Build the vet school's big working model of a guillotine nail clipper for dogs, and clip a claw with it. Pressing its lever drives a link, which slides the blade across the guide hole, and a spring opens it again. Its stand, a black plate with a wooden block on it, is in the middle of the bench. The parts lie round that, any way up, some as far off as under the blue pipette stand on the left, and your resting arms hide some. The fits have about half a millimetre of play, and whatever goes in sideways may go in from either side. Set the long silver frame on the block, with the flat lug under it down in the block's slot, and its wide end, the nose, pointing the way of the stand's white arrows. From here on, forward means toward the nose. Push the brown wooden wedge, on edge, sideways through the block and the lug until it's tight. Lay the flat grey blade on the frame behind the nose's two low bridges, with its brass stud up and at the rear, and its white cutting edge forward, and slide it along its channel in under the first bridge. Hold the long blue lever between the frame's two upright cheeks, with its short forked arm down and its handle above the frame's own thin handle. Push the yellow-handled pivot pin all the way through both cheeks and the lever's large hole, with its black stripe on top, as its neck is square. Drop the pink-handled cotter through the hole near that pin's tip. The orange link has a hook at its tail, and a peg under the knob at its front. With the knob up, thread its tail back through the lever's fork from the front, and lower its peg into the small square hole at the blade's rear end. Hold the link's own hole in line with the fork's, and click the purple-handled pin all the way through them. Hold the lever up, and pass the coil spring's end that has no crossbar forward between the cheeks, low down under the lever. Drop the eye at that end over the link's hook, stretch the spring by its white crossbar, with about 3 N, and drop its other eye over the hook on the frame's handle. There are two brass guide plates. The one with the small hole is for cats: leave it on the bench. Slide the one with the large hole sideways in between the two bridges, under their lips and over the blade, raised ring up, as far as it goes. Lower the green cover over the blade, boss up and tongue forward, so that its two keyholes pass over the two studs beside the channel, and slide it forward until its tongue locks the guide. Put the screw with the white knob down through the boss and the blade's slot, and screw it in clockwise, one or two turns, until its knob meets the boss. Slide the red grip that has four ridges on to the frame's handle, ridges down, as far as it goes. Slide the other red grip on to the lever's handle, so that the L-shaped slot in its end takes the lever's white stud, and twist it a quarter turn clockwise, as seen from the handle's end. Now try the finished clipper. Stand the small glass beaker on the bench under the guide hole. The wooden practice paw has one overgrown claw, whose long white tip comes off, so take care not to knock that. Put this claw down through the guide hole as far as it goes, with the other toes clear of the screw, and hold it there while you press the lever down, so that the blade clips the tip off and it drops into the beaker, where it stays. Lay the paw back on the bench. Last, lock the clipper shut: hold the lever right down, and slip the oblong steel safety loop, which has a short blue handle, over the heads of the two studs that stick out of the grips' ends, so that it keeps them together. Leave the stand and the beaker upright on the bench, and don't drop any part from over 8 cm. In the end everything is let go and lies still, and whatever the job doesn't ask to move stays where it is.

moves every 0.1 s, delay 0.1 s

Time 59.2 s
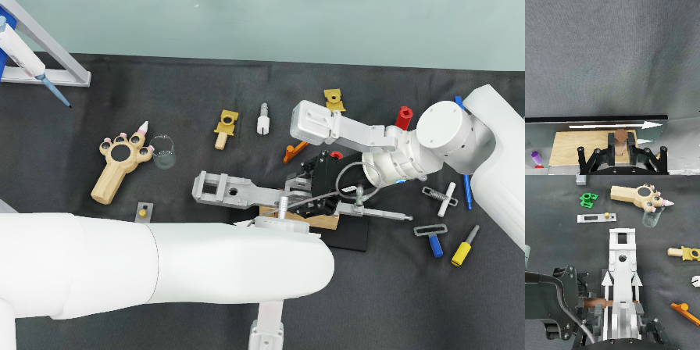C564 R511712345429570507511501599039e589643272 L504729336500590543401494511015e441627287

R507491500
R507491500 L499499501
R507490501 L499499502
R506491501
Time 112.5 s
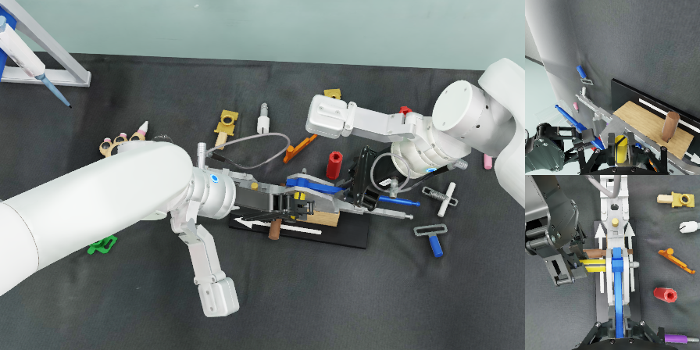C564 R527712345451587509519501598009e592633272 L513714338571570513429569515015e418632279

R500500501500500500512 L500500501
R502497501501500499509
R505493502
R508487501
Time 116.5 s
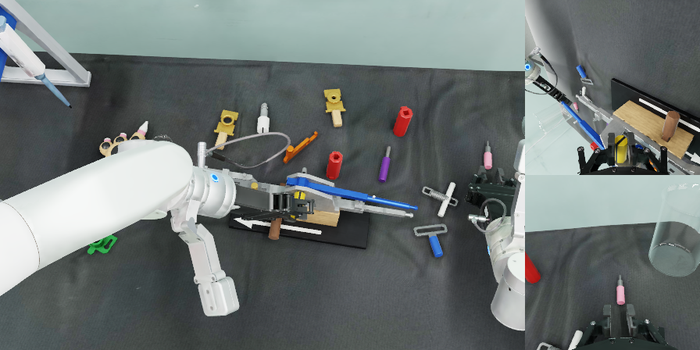C564 R589731363513546588599499485019e615665242 L513714339571570513429569515015e418632279

R506503504
R503501502
R503499501
R504499501
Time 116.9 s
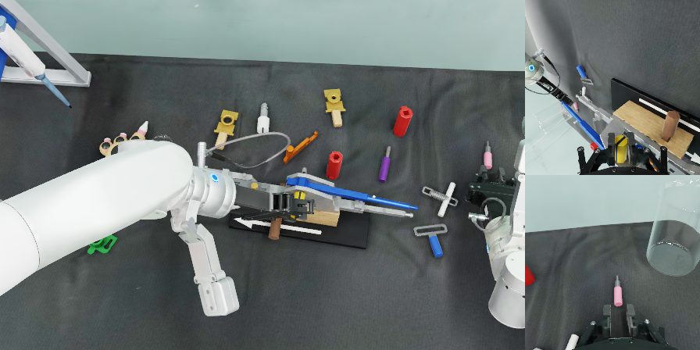C564 R590732364515546588599500484019e613666243 L513714339571570513429569515015e418632279

R504499501
R503499501
R503499501
R502499501
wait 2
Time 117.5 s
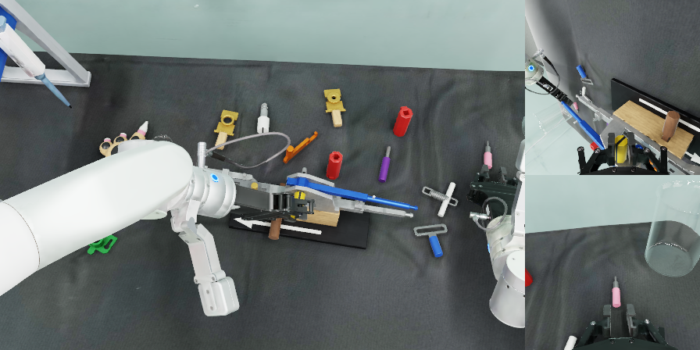C564 R591732364515546588599500483019e613666243 L513714339571570513429569515015e418632279

hold
R501503508499500500500
R501507514
R499507515499501501500
R498504509
R498503508
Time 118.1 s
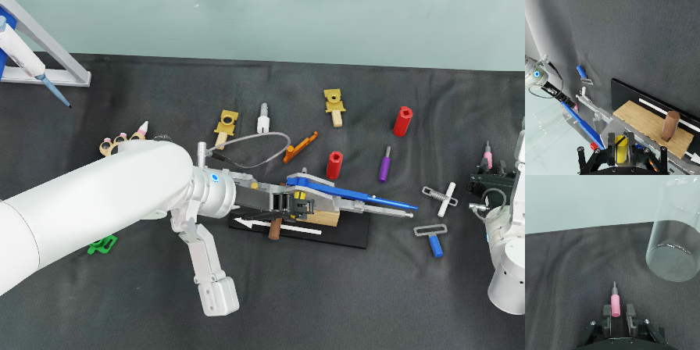C564 R591734369516547587598500482019e610667246 L513714339571570513429569515015e418632279

R500504507
R500504507
R499504507
R498503504
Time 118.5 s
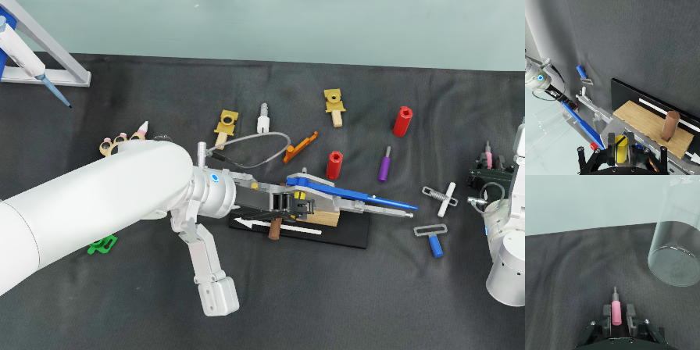C564 R592735371516547587598500482019e608667248 L513714339571570513429569515015e418632279

R499503504
R500503505
R499502504
R498501502
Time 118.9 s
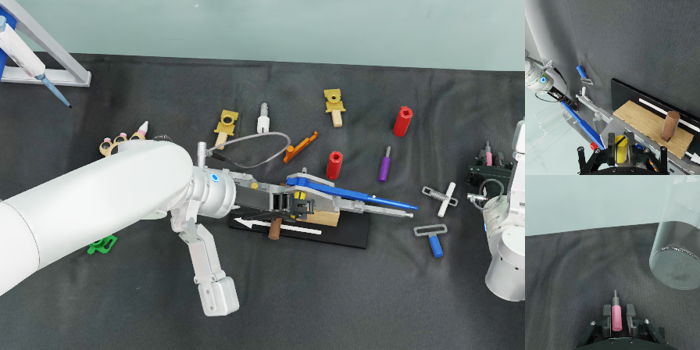C564 R592736373516547587598500482019e606668249 L513714339571570513429569515015e418632279

R498501501
hold
hold
hold
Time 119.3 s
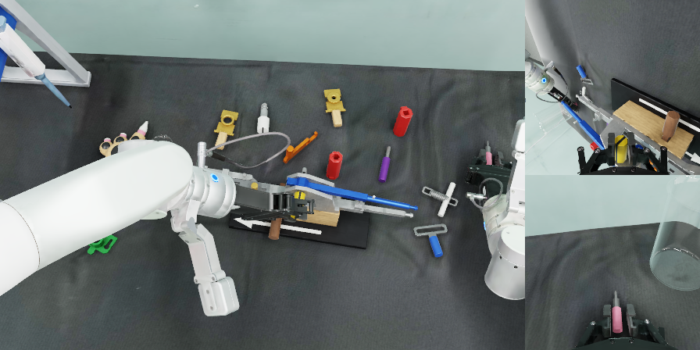C564 R592736373516547587598500482019e605668250 L513714339571570513429569515015e418632279

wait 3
R500500500500500500480
R500500500500500500480
R500500500500500500490
R500500500500500500491
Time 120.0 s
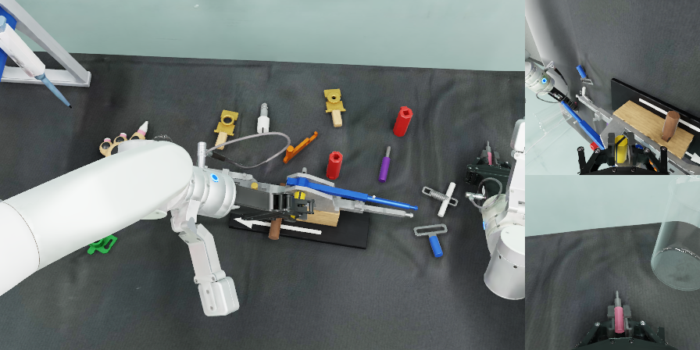C564 R592736373516547587598500482010e606668250 L513714339571570513429569515015e418632279

R500500500500500500491
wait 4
R496486499501497497491 L500500500500500500514
R492471498502494494491 L500500500500500500507
R493473499502494495491
R489480499503491493491 L498498500
R483484497504487489491 L495495499
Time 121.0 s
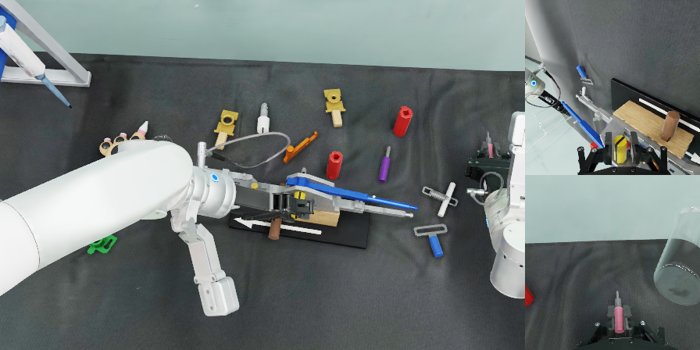C564 R589728373512544589599493490010e610664248 L513713339571570513429569515021e418631279

R479486495503485488491 L491490498
R480487495503485488491 L488487497
R481487496503484489490 L487487498
R481488496502484489490 L488489498
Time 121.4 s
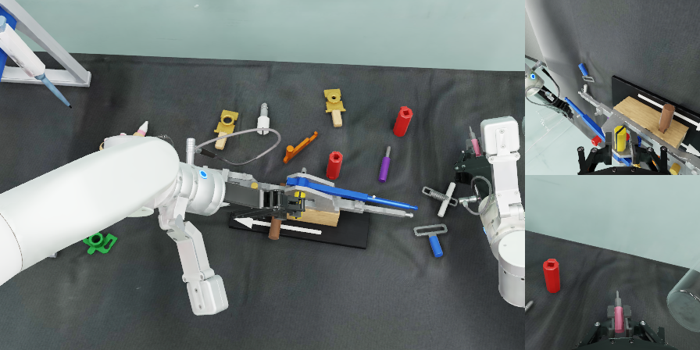C564 R581722372499538592597476511010e613661248 L509709338571570513429569515021e414629277

R483487496502485488490 L479495498495494498500
R482486496502484488490 L470499499491488496500
R482487496502484489490 L468501503489486497500
R483487496502485489490 L473500505489486497500
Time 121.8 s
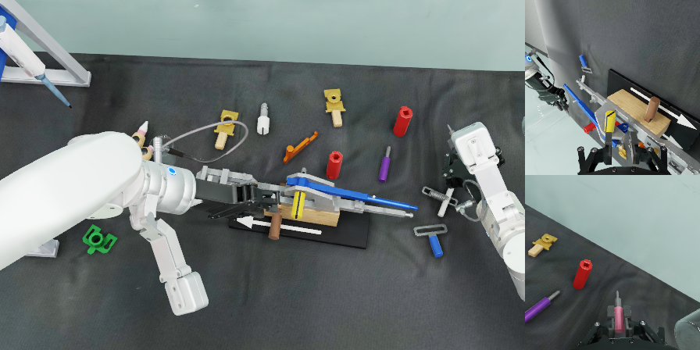C564 R573718370484538591586460532010e616656248 L500707338572568515431573501021e409628273

R482487496502485489490 L479497510489486497500
R482487496502484489490 L481496514489485497500
R483487496501484489490 L485494517490486498500e497502498
R483486496501484488490 L485495518490486498500
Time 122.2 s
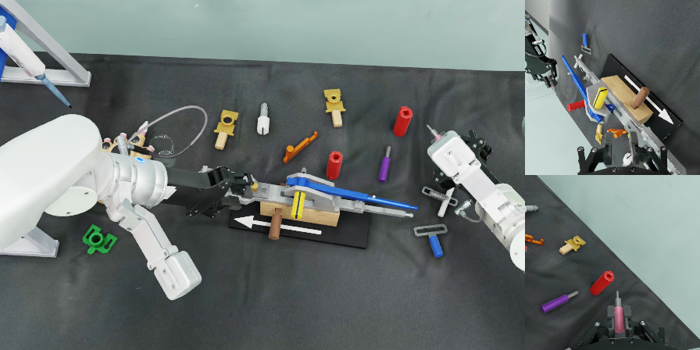C564 R565714368469540586568446549010e617651248 L492706343571568518437573474021e406628271

R482486496502485488490e502491502 L489493519490485497500
R482487496502485489490e501492502 L489495518489485499500
R482488496502485489490 L492493518489486499500
R483486497502485488490 L493491519490486498500
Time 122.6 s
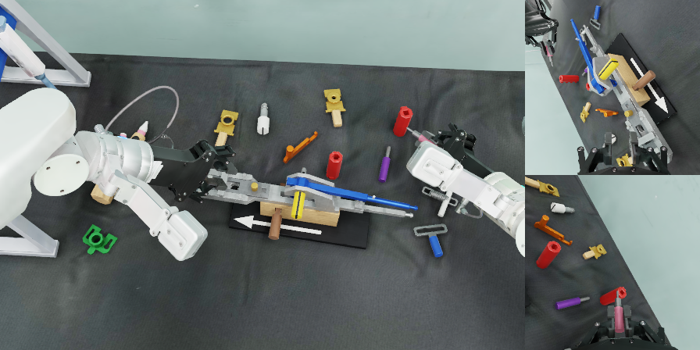C564 R558710366457545578545435562010e618646250 L487704350569569523448568449021e406628271

R483487497502485488490 L492492519490486498500
R483487497503485488490 L492493518490487498500
R484489497502486487490 L493493517489487498500
R484489497502486487490 L493493517489486498500
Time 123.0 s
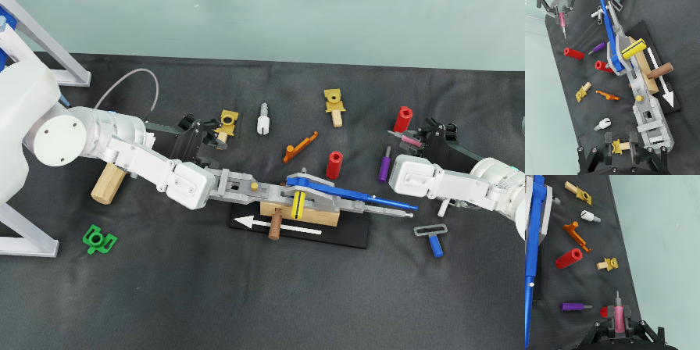C564 R551706364450553569517428568010e617641253 L484701357566571525463559429021e409628273

R483488497502486486490 L493493517490486498500
R484489497502486486490 L493493516489486498500
R484488497502486487490 L493493517489486497500
R485490498502486486490 L493492517490487497500
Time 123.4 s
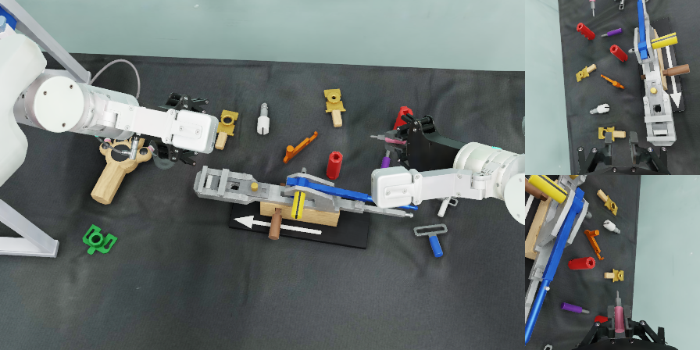C564 R544703362448562559488427567010e613635257 L480698364562574526482547414021e412627276

R485491497502486486490 L493494516489487497500
R484491497501487486490 L494494516489486496500
R485492497501487486490 L497497510494492497500
R484492497501486486490 L499500503
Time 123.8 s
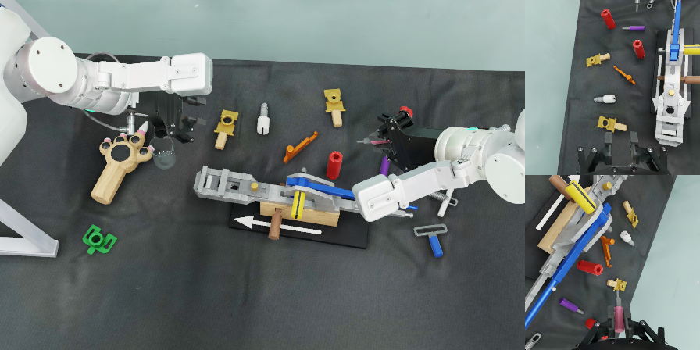C564 R537700360452574548457433560010e607628263 L477696371561574527502533406021e416628278

R485493497501486486490
R485493497501486486490e481491511
R486495497501487486490e480492511
R484495497501487486490
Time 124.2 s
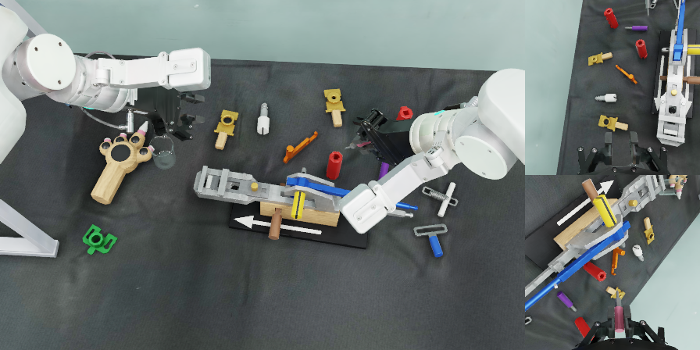C564 R533698358459582540435443551010e601624267 L477696371561574527502533406021e417628279

R484496497501486486490
R485496497501485487490
R486498497502485486490
R486499497502486486490
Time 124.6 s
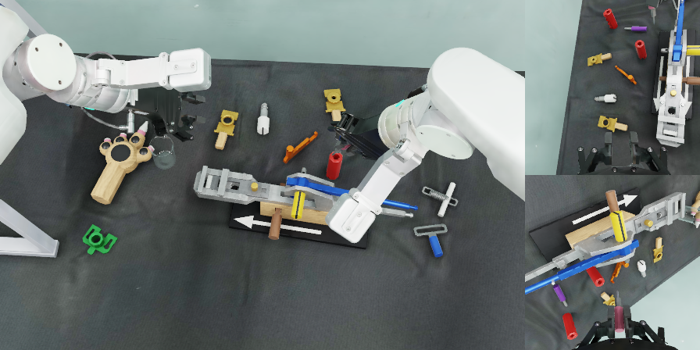C564 R526697356470590532414460532010e590619272 L477696371561574527501533406021e417628279

R485499496502486487490
R486499497502485487490
R487500496503485487490
R486501496504485488490
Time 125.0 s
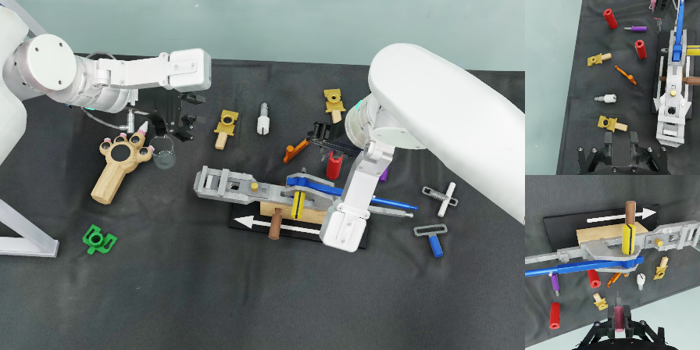C564 R522697354480593530404475514010e582617274 L477696371561574527501533406021e417628279

R487502495504486489490
R488501497504488491490
R490501496503490493490e493503502
R493501496502495497490e499506501
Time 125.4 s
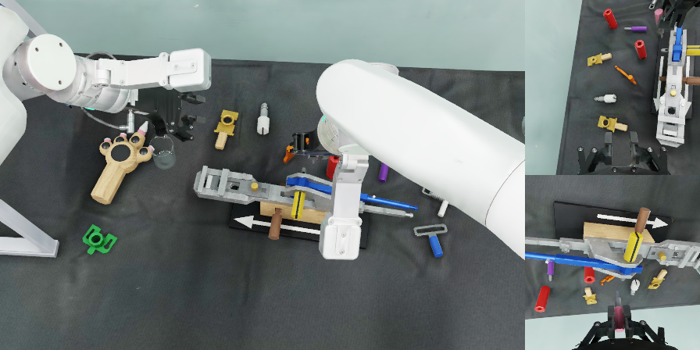C564 R518698354489594532401490495010e575615275 L477696371561574527501533406021e417628279

R492503495501495498490
R494503497503493496490
R491503496503492495490
R491502495503492494490
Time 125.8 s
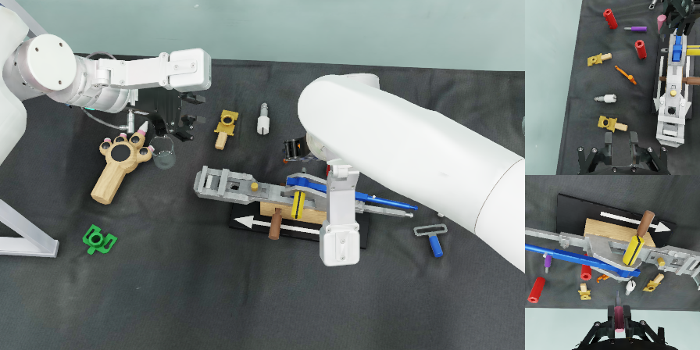C564 R515698353492593535401496486010e574616276 L477696371561574527501533406021e417628279

R494501496502495497490
R497501497e502503500
hold
R499502498
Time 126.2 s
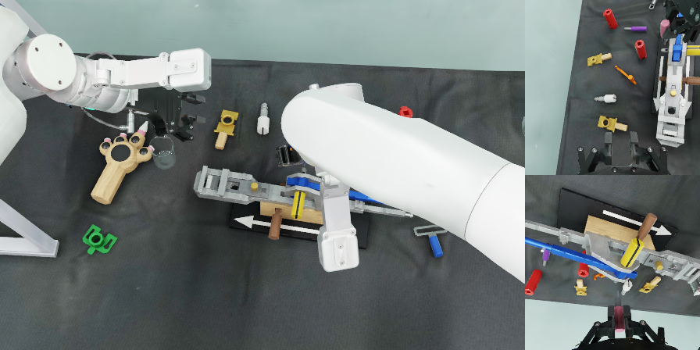C564 R514698352493593537402501481010e573615276 L477696371561574527501533406021e417628279

R499502498
hold
hold
hold
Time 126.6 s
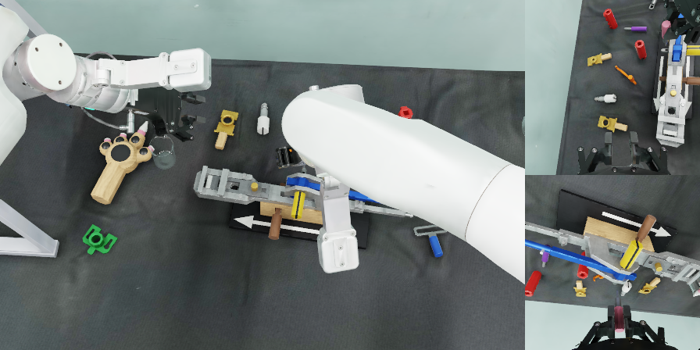C564 R513699352493593537402500481010e573616276 L477696371561574527501533406021e417628279

hold
R500502500
R501503499501499500490
R501504499
R501505499
R501505500
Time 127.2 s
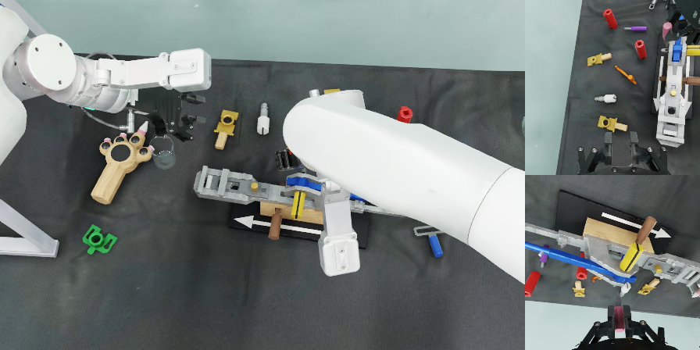C564 R513700352493592538402500480010e574617276 L477696371561574527501533406021e417628279

R501505500e504508501
R501505500e504508501
R500505499
R500503500
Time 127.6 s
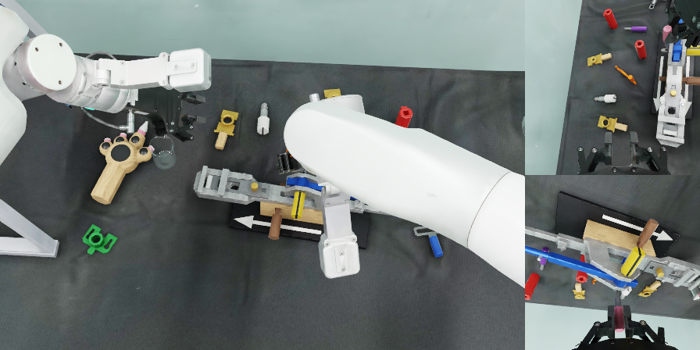C564 R514702352493592538402501480010e575619276 L477696371561574527501533406021e417628279

hold
R500501501
R500501501
R500502501
R500502501e503506500
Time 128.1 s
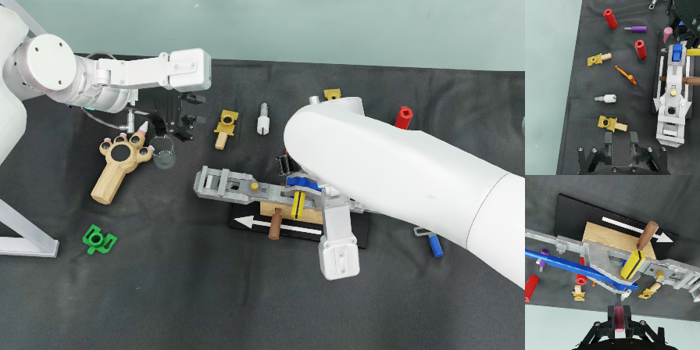C564 R514703351493592537402500480010e575619276 L477696371561574527501533406021e417628279

R501502501e503507500
R501502501
R501502501
hold
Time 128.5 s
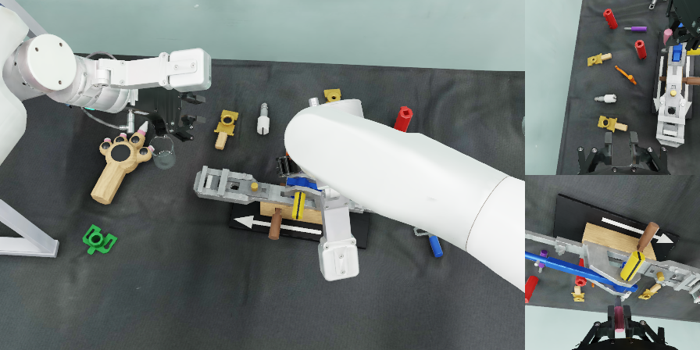C564 R514703351493592537402500480010e575621276 L477696371561574527501533406021e417628279

R500501501
R500501502
R501501502
R501501502
R501501502
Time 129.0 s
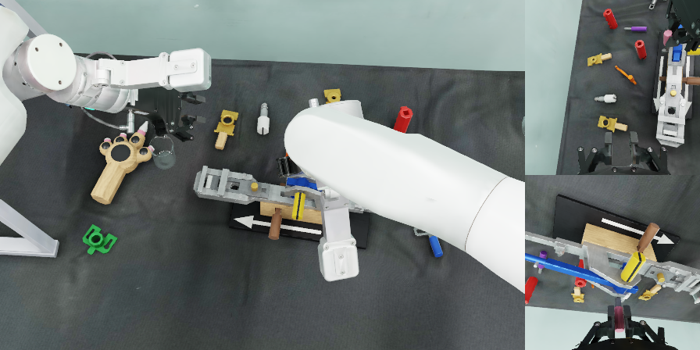C564 R514704351493592537402500480010e575622276 L477696371561574527501533406021e417628279

R501502502e503507500
R501502502e503508500
R500503500
hold
R501501501
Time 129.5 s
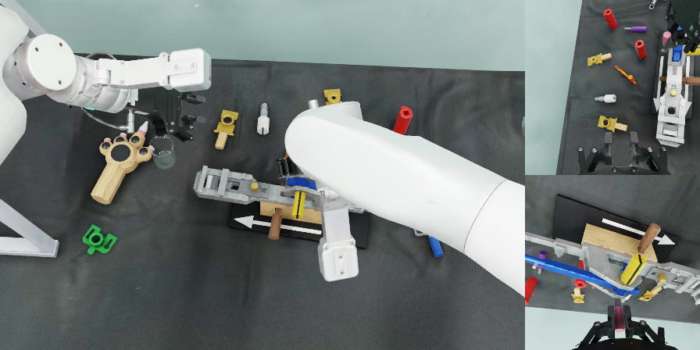C564 R514705352493592537402501480010e576624276 L477696371561574527501533406021e417628279

R501502501
R501502501
R501502501
R501503501
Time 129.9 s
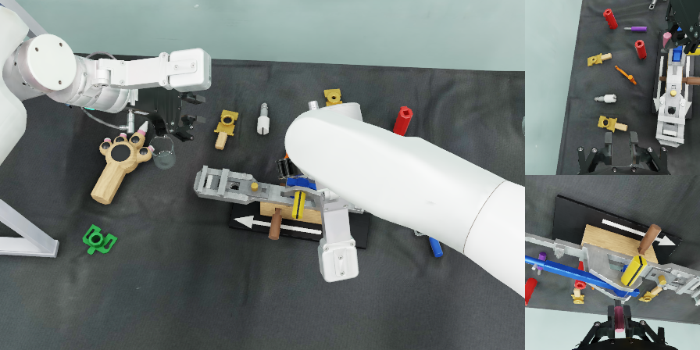C564 R514705352493592537402501480010e576624277 L477696371561574527501533406021e417628279

R501503501
R500502501
hold
Re502504500
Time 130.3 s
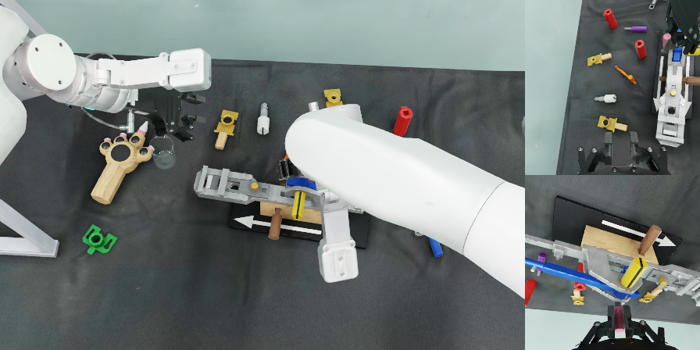C564 R514706352493592537402500480010e576625277 L477696371561574527501533406021e417628279

Re502504500
hold
hold
hold
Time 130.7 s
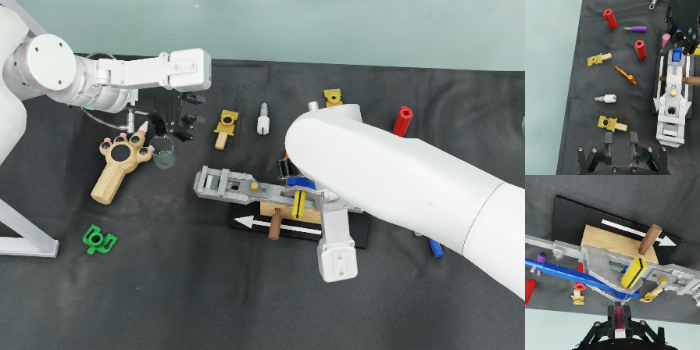C564 R514706352493592538402500480010e576625277 L477696371561574527501533406021e417628279

hold
hold
R500500500500500500514
R500500500500500500511
R500500500500500500508
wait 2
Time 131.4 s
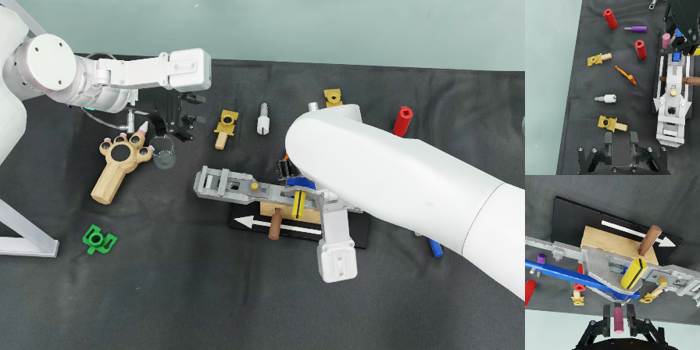C564 R514706352493592537402500480020e576625277 L477696371561574527501533406021e417628279

hold
R500496499
R501493497
R500487494
R500483493
R500482494
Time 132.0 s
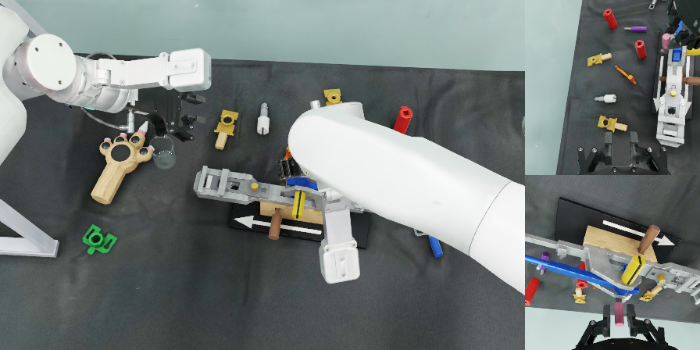C564 R514703350493593537402500480020e577624276 L477696371561574527501533406021e417628279

R500484494
R502490497497505505500
R503495501493510510500
R507498505492512511500
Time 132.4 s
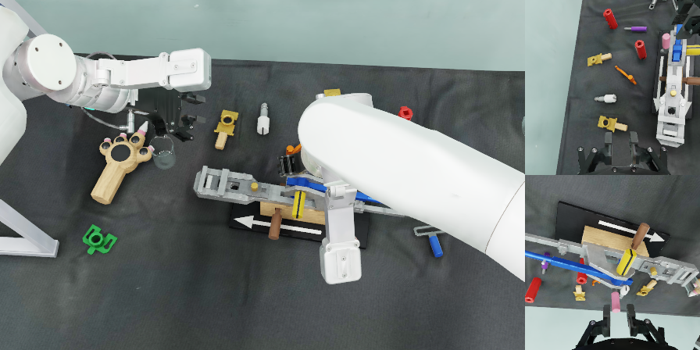C564 R514697348488594533401492487020e580622275 L477696371561574527501533406021e417628279

R507499505492513511500
R506499504493513511500
R506499504493513511500
R506500503493514511500
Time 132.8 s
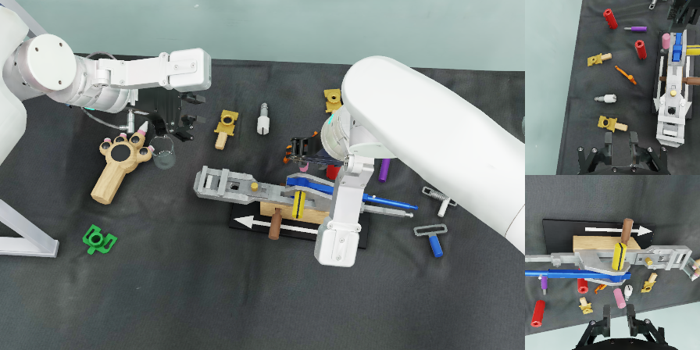C564 R516697350479594527403478504020e583624275 L477696371561574527501533406021e417628279

R506499504494514511500
R506499503495514511500
R506500504496515511500
R505501502496514512500
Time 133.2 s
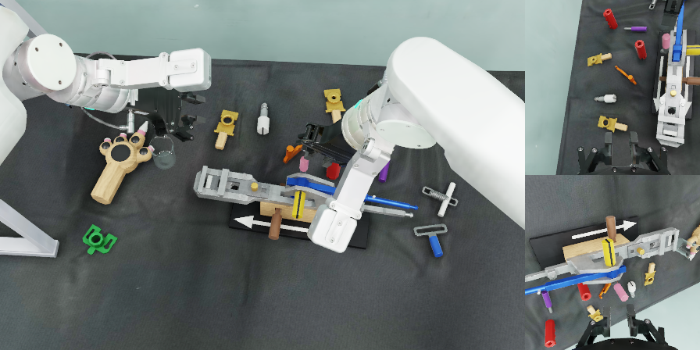C564 R518696352468591525412462529020e588627273 L477696371561574527501533406021e417628279

R504500500496513512500
R505500501496514511500
R504500501497514511500
R504500501497514511500e517515491
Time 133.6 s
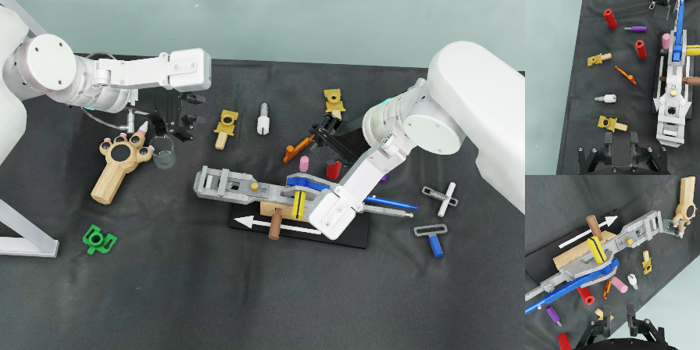C564 R520695353460587528426451545020e594630271 L477696371561574527501533406021e417628279

R504501500497514511500e517516491
R503502499498514512500
R503501499498514512500
R504501500498514511500
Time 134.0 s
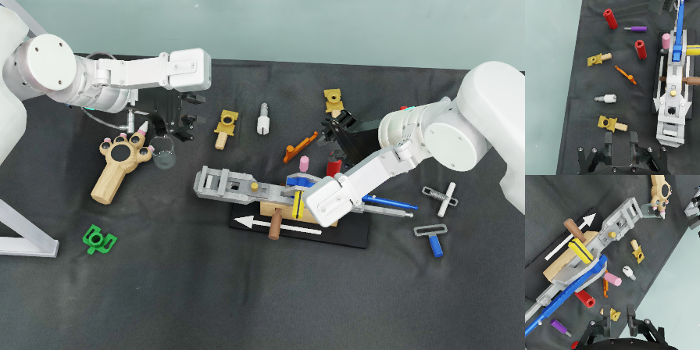C564 R522695354452580535446441561020e600636267 L477696371561574527501533406021e417628279

R504501500498514511500
R504502499498515511500
R505502499499515510500
R504502499499514510500
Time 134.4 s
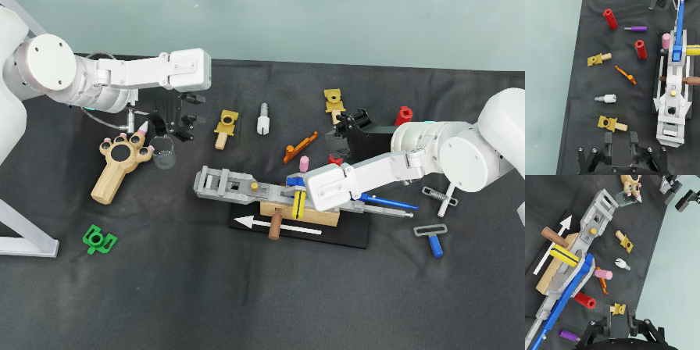C564 R524695356449573546471436571020e606640263 L477696371561574527501533406021e417628279

R504501499498514511500
R502502498498508507500
R499502497
R498500498
